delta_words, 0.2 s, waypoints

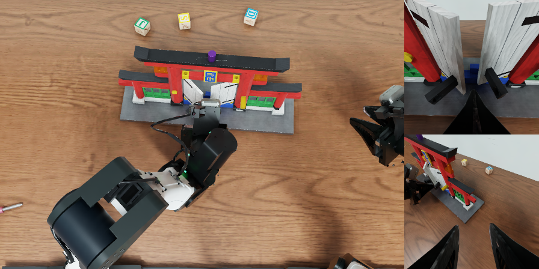R 317 666 274, -55 50 67, 77 0 64, 38. L 22 820 339, 7 45 89, 100 0 -7, 0. Camera 885, 1 94 33, 100 -1 0

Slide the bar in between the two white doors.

R right 0 open 1 L right 4 up 6 away 12 tipaway 1 cw 1
